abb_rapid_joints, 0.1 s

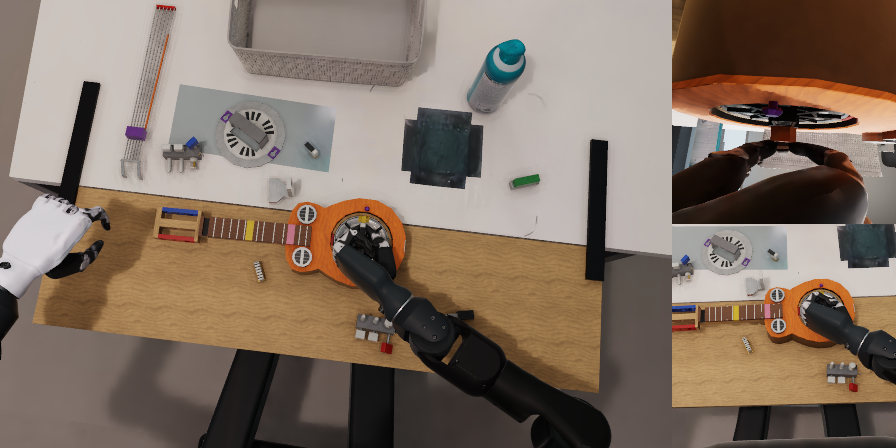R joints -48 -38 67 -3 -114 -3 4, 497 -52 70, 87 0 -50, -4 100 -7, 7, tips -16 99 166, -15 135 175, -33 104 137, -39 104 115, -53 104 115. L joints -17 55 5 -21 23 4 -45, 405 331 175, 5 -52 -85, 91 -33 25, 21, tips 42 109 147, 41 159 145, 50 116 106, 63 116 91, 86 113 82. Camera 297 -33 1038, 20 3 -98, 14 -99 0
T_ROB_R: MoveAbsJ [-48.2,-37.6,66.9,-2.9,-113.6,-3.3,4.2], vmax, fine, tool0;
T_ROB_R: g_MoveTo 7.4;
T_ROB_R: Set_thumb [-15.8,99.4,165.7];
T_ROB_R: Set_index [-15.0,135.0,175.1];
T_ROB_R: Set_middle [-33.4,104.2,136.6];
T_ROB_R: Set_ring [-38.9,104.4,115.4];
T_ROB_R: Set_little [-53.4,104.1,114.8];
T_ROB_L: MoveAbsJ [-17.4,55.3,5.1,-20.7,22.8,4.5,-45.1], vmax, fine, tool0;
T_ROB_L: g_MoveTo 21.5;
T_ROB_L: Set_thumb [41.6,109.3,147.2];
T_ROB_L: Set_index [41.0,159.4,145.0];
T_ROB_L: Set_middle [50.0,116.5,106.4];
T_ROB_L: Set_ring [62.6,115.8,91.1];
T_ROB_L: Set_little [85.6,113.3,82.1];

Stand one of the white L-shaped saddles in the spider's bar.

T_ROB_R: MoveAbsJ [-48.5,-37.5,66.9,-3.0,-113.0,-4.1,4.7], vmax, fine, tool0;
T_ROB_R: g_MoveTo 0.0;
T_ROB_R: Set_thumb [-15.8,99.2,165.7];
T_ROB_R: Set_index [-15.0,135.1,175.1];
T_ROB_L: g_MoveTo 22.4;
T_ROB_L: Set_thumb [41.6,109.7,147.0];
T_ROB_L: Set_index [41.0,159.2,144.9];
T_ROB_L: Set_little [85.5,113.3,82.0];
